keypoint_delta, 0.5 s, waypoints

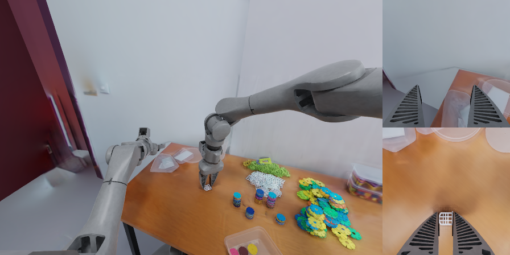R 73 559 546, -5 99 14, 94 0 34, 31. L -216 467 747, -2 47 88, 100 1 2, 119. Base. Camera 584, 0 43 90, 100 0 0

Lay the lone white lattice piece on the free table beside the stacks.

R499504500505499503496499500 B500500500
